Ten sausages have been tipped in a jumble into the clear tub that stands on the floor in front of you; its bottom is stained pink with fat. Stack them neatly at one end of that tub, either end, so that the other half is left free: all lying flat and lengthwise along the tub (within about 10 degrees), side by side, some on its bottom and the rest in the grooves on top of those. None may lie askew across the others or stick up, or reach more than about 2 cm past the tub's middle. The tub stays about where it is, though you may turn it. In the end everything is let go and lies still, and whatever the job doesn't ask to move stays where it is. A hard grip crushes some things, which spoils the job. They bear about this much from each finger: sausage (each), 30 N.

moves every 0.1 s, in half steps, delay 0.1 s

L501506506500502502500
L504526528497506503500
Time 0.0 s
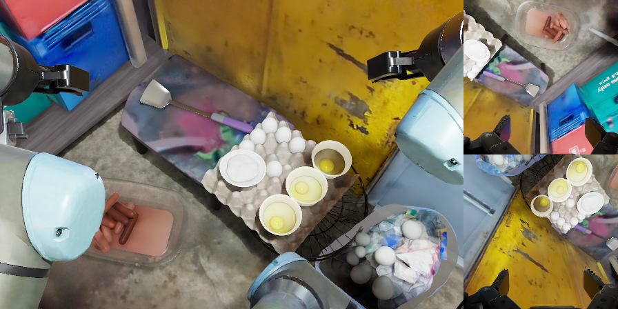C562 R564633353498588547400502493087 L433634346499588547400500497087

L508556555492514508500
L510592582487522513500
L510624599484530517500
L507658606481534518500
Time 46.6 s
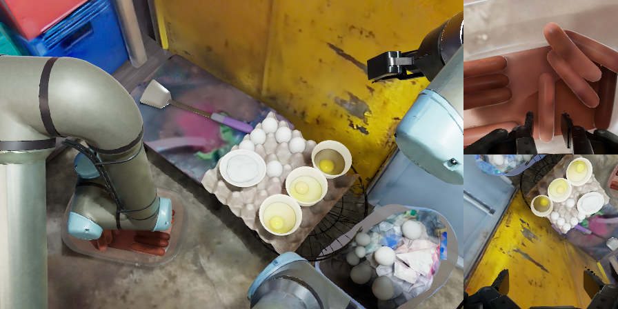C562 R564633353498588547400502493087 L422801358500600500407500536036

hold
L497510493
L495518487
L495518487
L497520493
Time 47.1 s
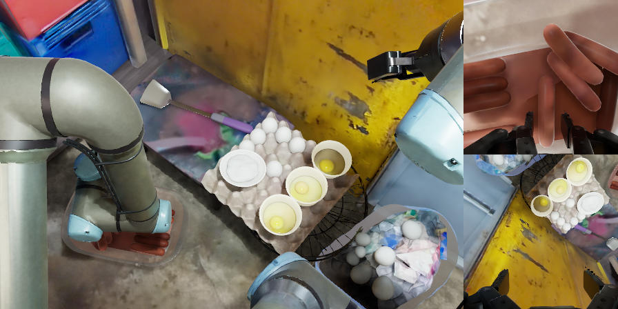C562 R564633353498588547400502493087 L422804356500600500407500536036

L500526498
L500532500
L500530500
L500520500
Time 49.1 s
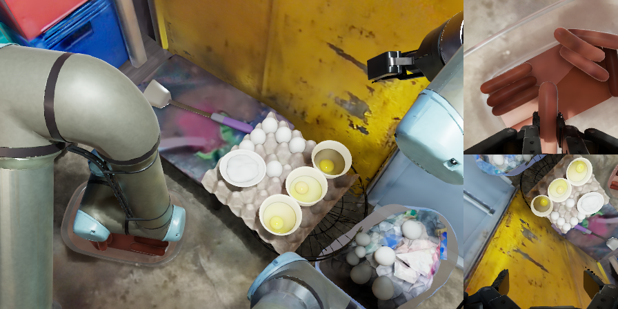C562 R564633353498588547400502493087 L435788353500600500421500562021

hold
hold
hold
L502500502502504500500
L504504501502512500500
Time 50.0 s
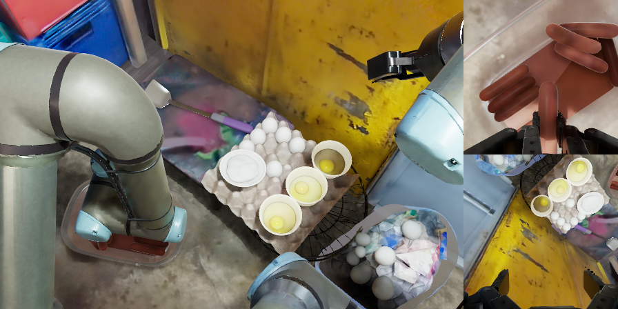C562 R564633353498588547400502493087 L436790353500600500436500577021

L522528495500564500500
L522530495500566500500
L522530495500568500500
L522528493500566500500
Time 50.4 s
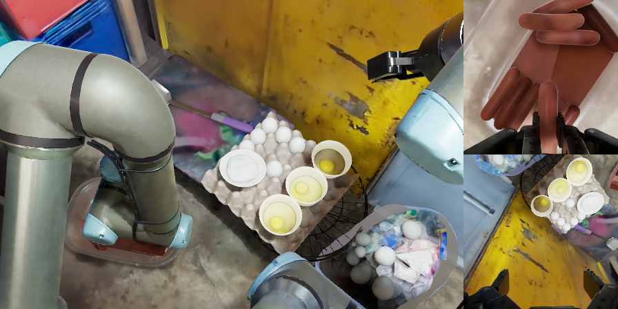C562 R564633353498588547400502493087 L440795352500600500472500596021

L520526492500562500500
L518524492500556500500
L514522493500548500500
L512516494500536502500
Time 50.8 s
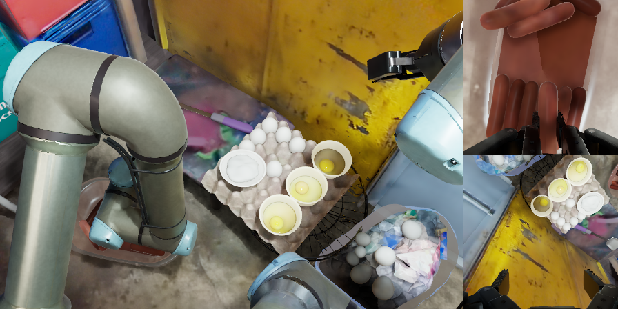C562 R564633353498588547400502493087 L444799351500600500508500600021

L507510497500522502500
L502506498500510502500
hold
hold
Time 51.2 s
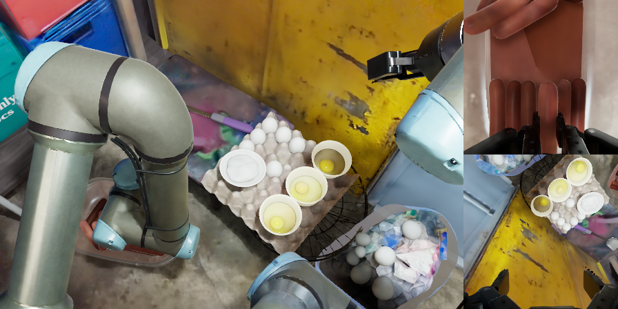C562 R564633353498588547400502493087 L444800350500600500518500598021

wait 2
L500510500
L500518498
L500524498
L500522498
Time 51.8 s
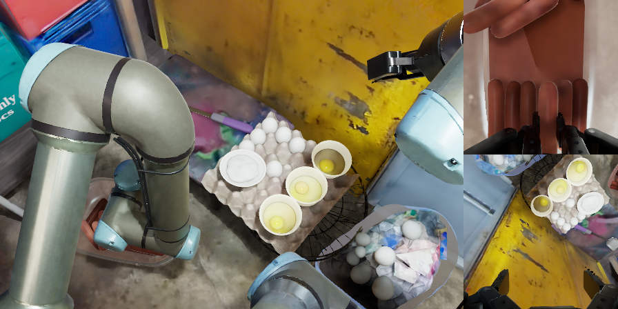C562 R564633353498588547400502493087 L444803350500600500518500598021

L500516500
L500512500
L500506500500498500506
L500504500500498500506
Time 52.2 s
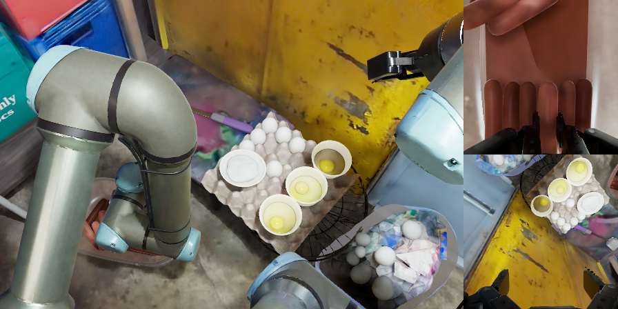C562 R564633353498588547400502493087 L445805350500600500518500598021

L500498500500498500506
L500496500
L500484500
L500474500
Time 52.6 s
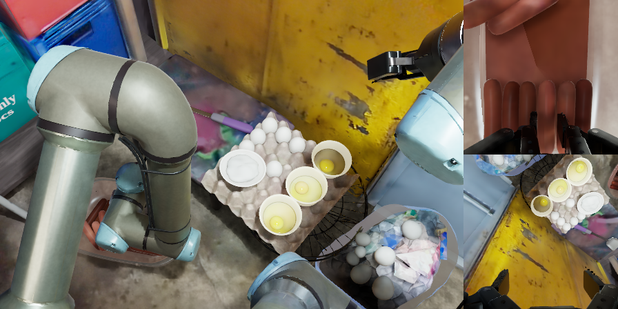C562 R564633353498588547400502493087 L445805350500600500517500598027

L487446493492516500510
L476426488486530499510
L462406485484542500509
L459406482484542500500
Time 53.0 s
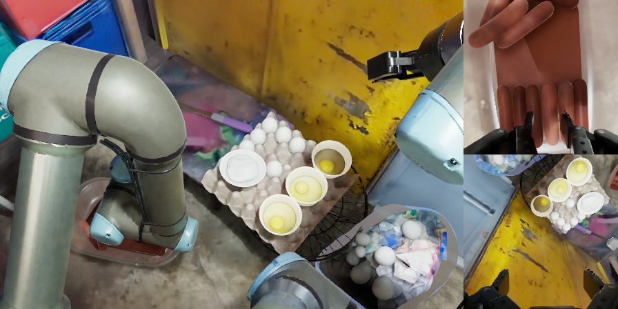C562 R564633353498588547400502493087 L441793349499600493532507595036

L453412479487544501500
L450418478487544501500
L466450486494528501500
L485478495498510502500
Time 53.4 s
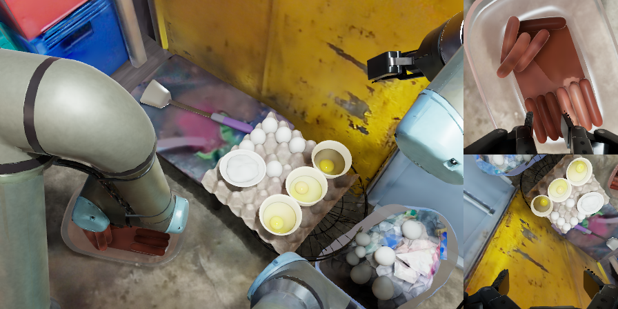C562 R564633353498588547400502493087 L433778345495599486555514582036

hold
hold
hold
hold
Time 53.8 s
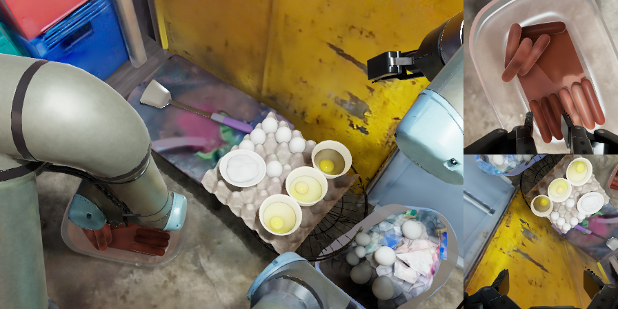C562 R564633353498588547400502493087 L433778345495599487555514583036

L494506499500504500500
L482518496502514500500
L462536494504526501500
L448552486506538501500
L435560479507546504500
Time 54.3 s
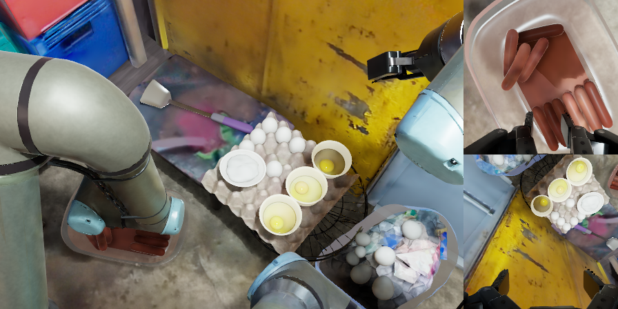C562 R564633353498588547400502493087 L428784344493599490566512574036

L430560472507550506500
L431554468506548508500
L440546468505544507500
L451534471503536507500
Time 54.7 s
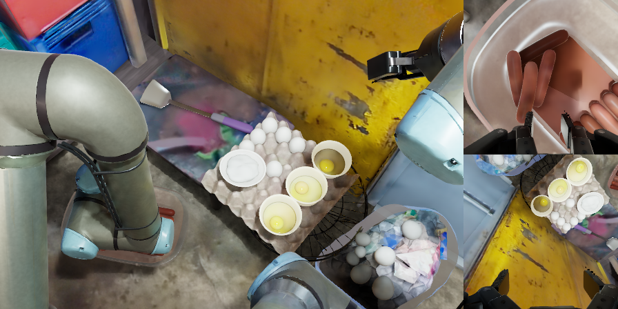C562 R564633353498588547400502493087 L416794339487599497585513552036

L468522480501524504500
L486510491500510502500
L497502497
hold
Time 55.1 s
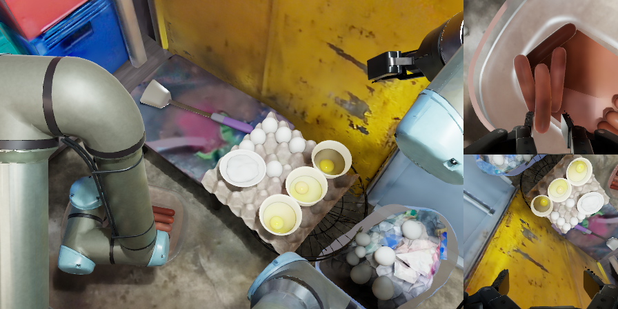C562 R564633353498588547400502493087 L412797336485599498589514543036

hold
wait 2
L496508507
L491518512
L491518510
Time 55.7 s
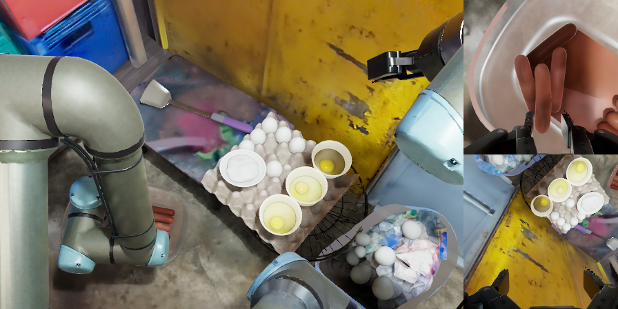C562 R564633353498588547400502493087 L411798338485599499589514543036

L494522501
L497526495
L497534495
L497530497
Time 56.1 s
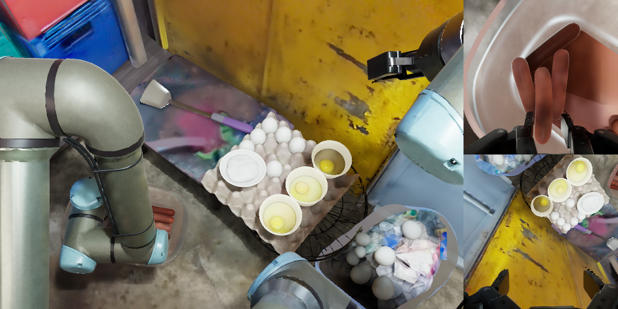C562 R564633353498588547400502493087 L410802338485599498589514543036

L497522497
L498514498
L500506498500500500484
L500504500500500500484
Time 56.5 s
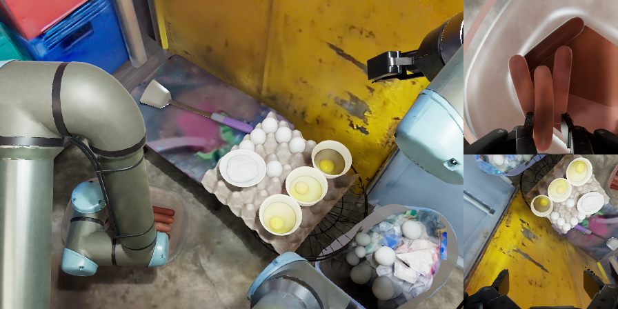C562 R564633353498588547400502493087 L410805337485599498589514543035

L500502500500500500485
hold
L500492500
L500486500
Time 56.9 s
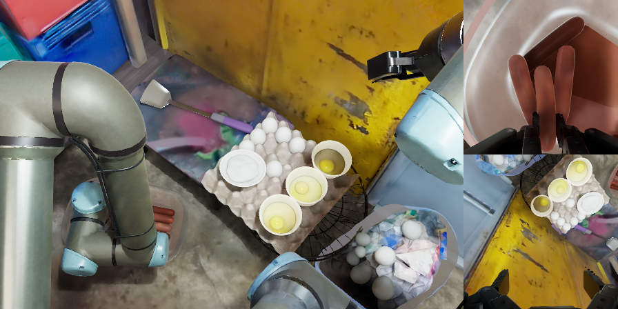C562 R564633353498588547400502493087 L410805337485599498589514543021

L500462500
L500446500
L525426498507484504500
L550422497513470505500
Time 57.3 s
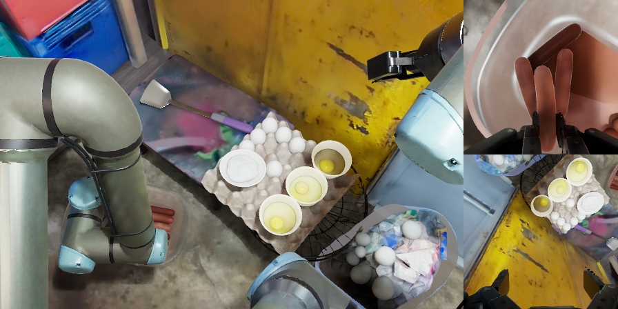C562 R564633353498588547400502493087 L411797337485599499588514545021

L583418494517458508500
L595420495517458508500
L569450495511474507500
L529480498503490503500
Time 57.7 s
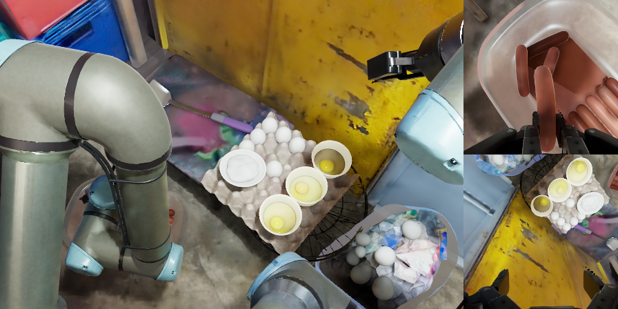C562 R564633353498588547400502493087 L426783336480598504574512566021

hold
hold
hold
hold
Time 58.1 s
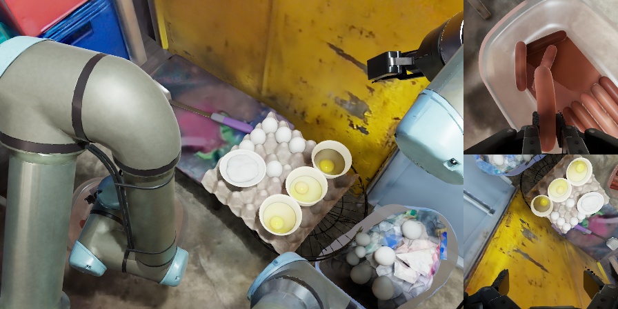C562 R564633353498588547400502493087 L426783336479598504574513566021

L504500501502498498500
L510506502502492498500
L518514500504484501500
L529522500504478501500
L536526502506472501500
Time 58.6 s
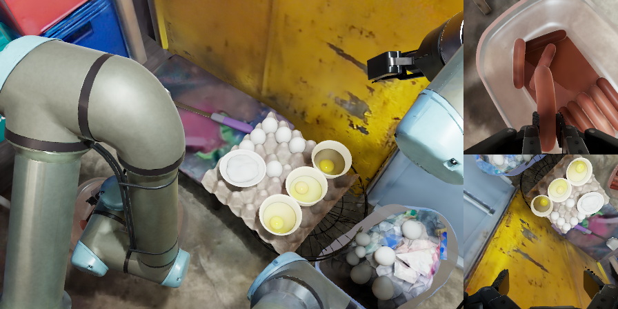C562 R564633353498588547400502493087 L429785337479598504568511572021

L541530501506466501500
L546536498508462502500
L546538496508462502500
L546538496510462502500
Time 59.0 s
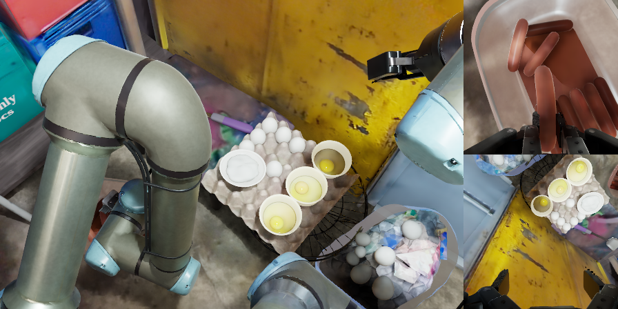C562 R564633353498588547400502493087 L437791337478597504550508586021

L544536494508462502500
L541534493510464502500
L537530492508468502500
L530526493508474502500
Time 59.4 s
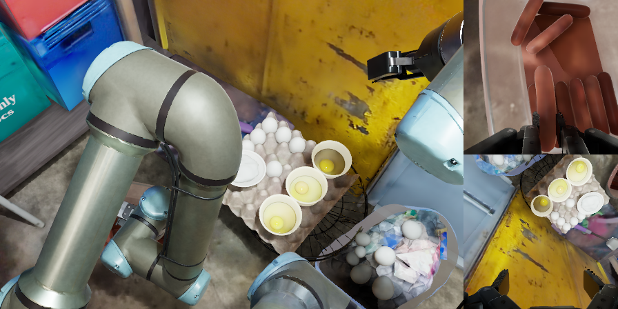C562 R564633353498588547400502493087 L445797335476597504529503596021

L522520493506480501500
L512514494504488501500
L505506497502494500500
hold
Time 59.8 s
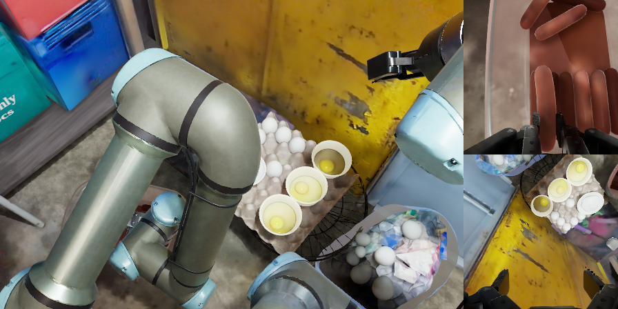C562 R564633353498588547400502493087 L448799335475597505520500598021

hold
hold
hold
L502506498497504493500
L505510497495508485500
